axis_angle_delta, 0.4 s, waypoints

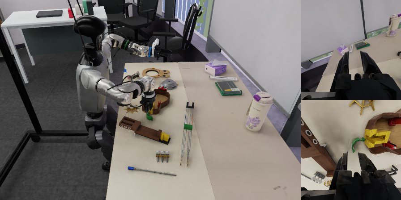R 261 -91 66, 0 -1 -100, 56 83 0, 26. L 395 282 213, 100 -5 -6, -6 -95 -29, 27. Camera 257 -963 768, 1 81 -59, 100 -2 0

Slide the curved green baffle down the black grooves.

right position: 0.0 0.0 -0.1; rotation: 0.18 -0.17 -0.97 0.3; gripper: 2.6
left position: -2.4 5.2 -3.7; rotation: -0.01 0.28 0.96 15.2; gripper: 2.9
